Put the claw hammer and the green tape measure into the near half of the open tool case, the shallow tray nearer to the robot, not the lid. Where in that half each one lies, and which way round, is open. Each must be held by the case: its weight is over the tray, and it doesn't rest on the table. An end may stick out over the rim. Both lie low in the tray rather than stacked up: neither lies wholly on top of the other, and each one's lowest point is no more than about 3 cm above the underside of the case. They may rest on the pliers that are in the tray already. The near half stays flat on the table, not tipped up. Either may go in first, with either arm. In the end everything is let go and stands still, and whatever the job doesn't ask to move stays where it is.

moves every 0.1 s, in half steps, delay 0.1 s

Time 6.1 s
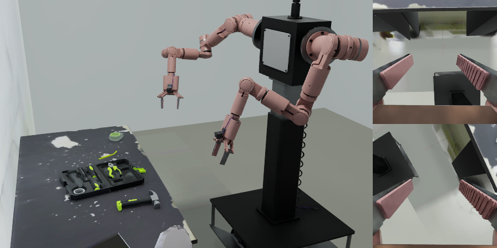C520 R478680808496594466401501515082e532609876 L533680638467594489469500595081e617631646 E500539

B519503500
B519503500
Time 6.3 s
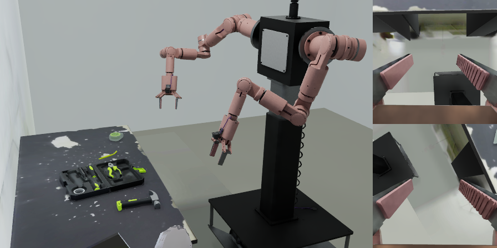C520 R476680807496594466401501515082e529609875 L531680637467594489469500595081e615631645 E500539

B520503500
B520503500
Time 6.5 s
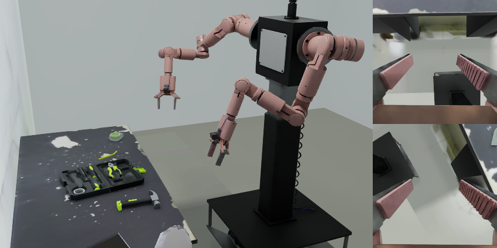C520 R473680806496594466401501515082e527609874 L528680636467594489469500595081e613631643 E500539

B520503500
B519503500
